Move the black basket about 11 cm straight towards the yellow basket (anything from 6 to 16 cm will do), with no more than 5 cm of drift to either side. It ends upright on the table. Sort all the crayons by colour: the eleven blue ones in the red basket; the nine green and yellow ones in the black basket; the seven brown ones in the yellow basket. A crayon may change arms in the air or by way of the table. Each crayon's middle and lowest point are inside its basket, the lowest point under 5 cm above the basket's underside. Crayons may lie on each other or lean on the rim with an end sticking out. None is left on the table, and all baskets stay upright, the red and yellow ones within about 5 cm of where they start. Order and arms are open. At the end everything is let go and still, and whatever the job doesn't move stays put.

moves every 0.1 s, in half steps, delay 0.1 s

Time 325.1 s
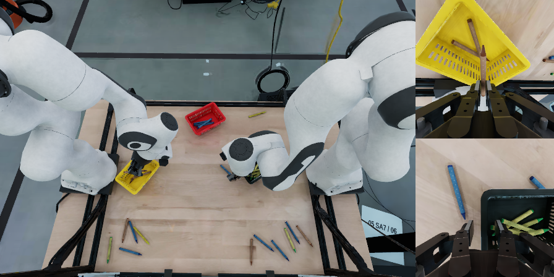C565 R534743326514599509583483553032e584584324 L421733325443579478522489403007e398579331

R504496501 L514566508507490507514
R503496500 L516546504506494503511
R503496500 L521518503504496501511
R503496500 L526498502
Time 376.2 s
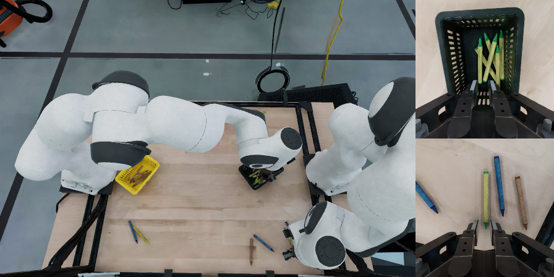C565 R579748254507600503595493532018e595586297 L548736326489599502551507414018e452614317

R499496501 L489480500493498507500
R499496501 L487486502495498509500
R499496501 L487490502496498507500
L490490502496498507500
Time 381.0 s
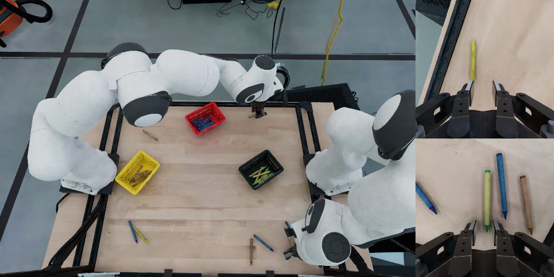C565 R579751254500600500595500532023e596588291 L553740399508600502535500406028e455623347

L524536527504504493500
L525538520504504493500
L523538513503502494500
L520534510503502494500
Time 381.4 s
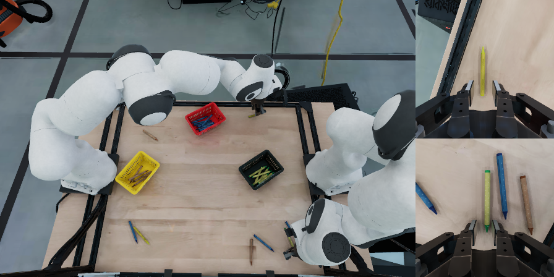C565 R579751254500600500595500532023e596588291 L554745403509600502533499406028e457628350

L517528508503502494500
L516520506503502494500
L514518505503502494500
L514518505
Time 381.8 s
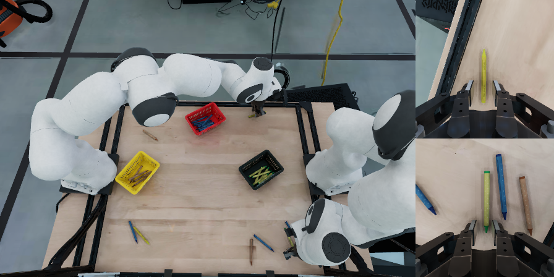C565 R579751254500600500595499532023e596588291 L555748403509600502533499405028e458630351

L513516504
L513516504
L513514504
L511510502
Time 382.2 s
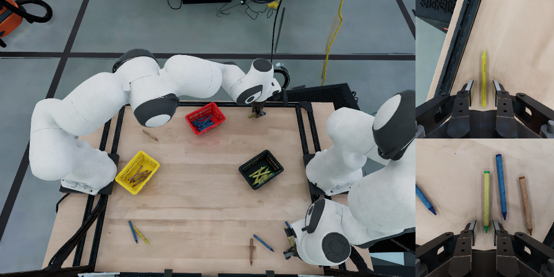C565 R579751254500600500595499532023e596588291 L555750403510600502532499405028e458632351

L511508502
L511504502
L511504502
L511502502
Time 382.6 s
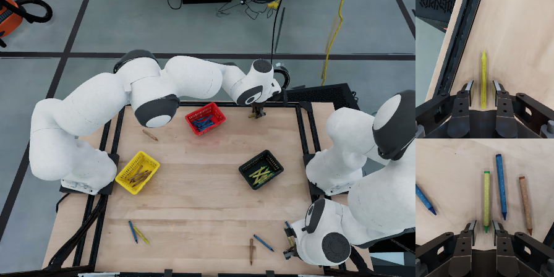C565 R579751254500600500595499532023e596588291 L555750404510599502532499405028e458632351

L509502502
L507504501
L504502501
hold
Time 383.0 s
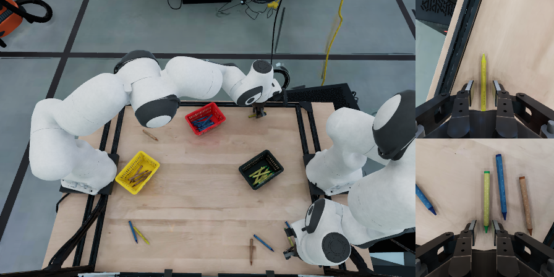C565 R579751254500600500595499532023e596588291 L556751404512599503532499405028e458633351

hold
hold
hold
L499498499501500501472
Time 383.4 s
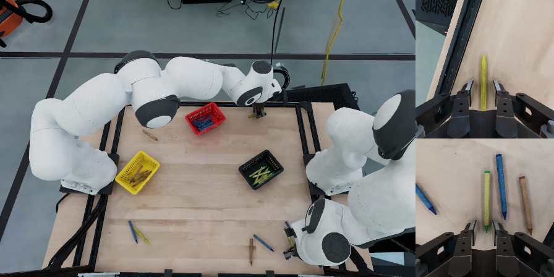C565 R579751254500600500595500532023e596588292 L557751404512599503532499405027e458633351

L499498499501500501472
L499498499501500501475
L499500499501500501484
L497486497501500501492
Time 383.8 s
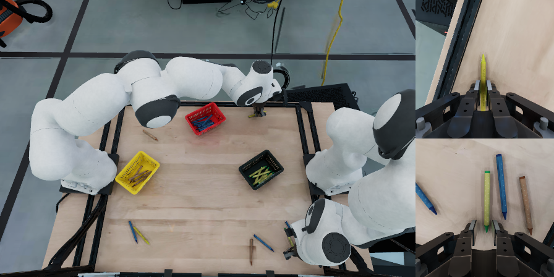C565 R579751254500600500595500532023e596588292 L557751404512599503532499405008e458633351

L496472496501500501492
L492450479500500503492
L488432462
L480430436
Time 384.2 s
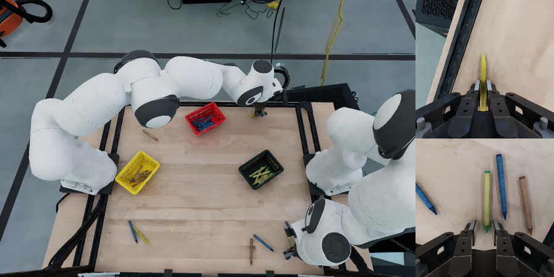C565 R579751254500600500595500532023e596588292 L559747403514599504531499405008e458631350

L469436415498498509492
L460444404498496511492
L455450401499494513492
L452454404499494513492
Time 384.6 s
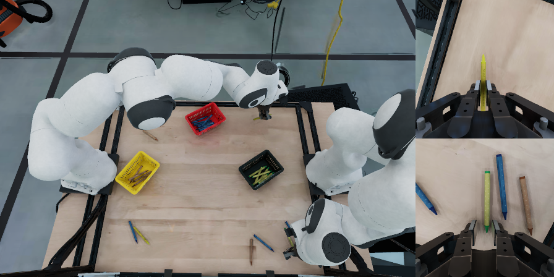C565 R579751254500600500595500532023e596588292 L560740390514599502530498405008e456624345

L452454407499494513492
L449454410501494514492
L451452412501494514492
L451456412501496514492
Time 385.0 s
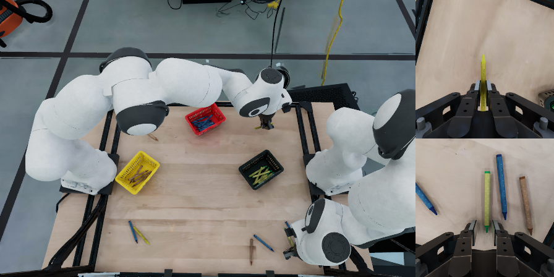C565 R579751254500600500595500532023e596588292 L559735376512599501530497405008e454618338

L452460413501496514492
L452470413502496513492
L452480413503494514492
L454486411503494514492
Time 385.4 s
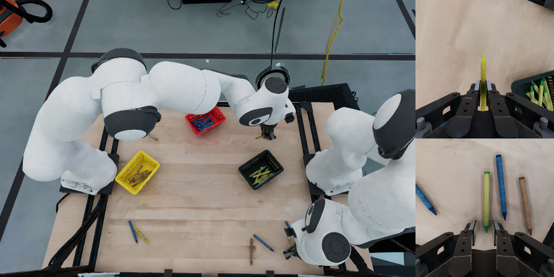C565 R579751254500600500595499532023e596588292 L558731362509600499530497405008e452613332

L454488411503496514492
L458488413502496513492
L458488415503496511492
L458486415503496511492
